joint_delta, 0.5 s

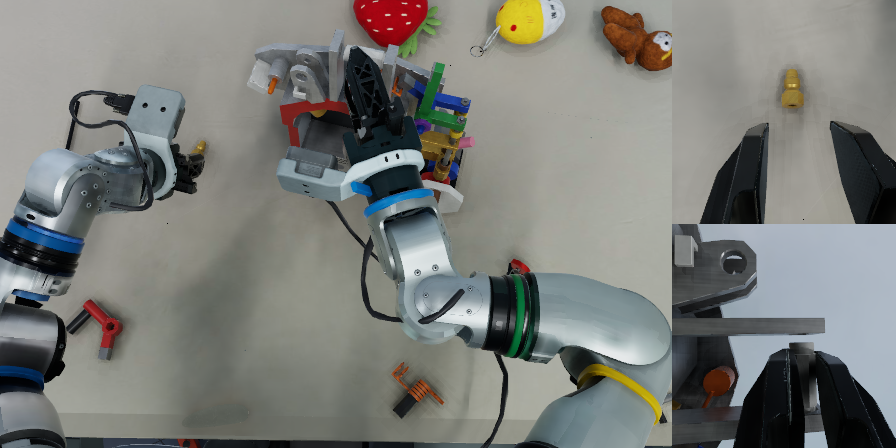R joints -77 -49 72 -31 -15 67 -5, 392 -60 247, 95 27 14, -16 4 99, 14. L joints -56 49 -24 18 -68 70 19, 406 144 42, 55 -15 -82, -25 -97 1, 34. Camera 80 -42 663, 36 0 -93, 0 -100 0

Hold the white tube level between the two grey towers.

R501497500503499497499486 L475476436587574431415499
